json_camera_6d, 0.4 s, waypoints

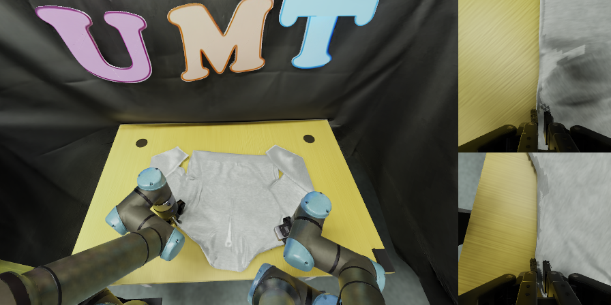R 229 335 826, -3 62 78, -31 -75 58, 9. L -215 279 875, 6 65 76, 64 -61 47, 9. Camera 901, 1 -61 -79
{"right": {"position": [0.229, 0.335, 0.826], "rotation": [-0.950, 0.228, -0.216, -0.312, -0.749, 0.585], "gripper": 0.009}, "left": {"position": [-0.215, 0.279, 0.875], "rotation": [-0.770, -0.456, 0.446, 0.635, -0.613, 0.470], "gripper": 0.009}}

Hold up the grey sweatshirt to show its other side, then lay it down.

{"right": {"position": [0.229, 0.338, 0.830], "rotation": [-0.949, 0.232, -0.214, -0.315, -0.747, 0.585], "gripper": 0.000}, "left": {"position": [-0.217, 0.283, 0.878], "rotation": [-0.769, -0.474, 0.430, 0.639, -0.604, 0.476], "gripper": 0.000}}
